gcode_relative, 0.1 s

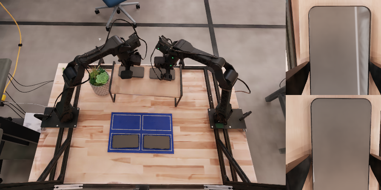R 235 -110 162, 1 26 -97, 100 -6 0, 73. L 247 74 163, -2 -25 -97, -100 6 1, 74. Camera -308 11 1028, 42 -1 -91, 0 -100 1

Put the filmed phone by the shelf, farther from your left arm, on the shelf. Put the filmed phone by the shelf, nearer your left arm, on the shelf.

T1 G91 G1 X0.0 Y0.0 Z0.0 A0.0 B0.0 C0.0 S60.0
T2 G91 G1 X0.2 Y0.1 Z1.0 A-0.3 B0.9 C0.1 S60.1
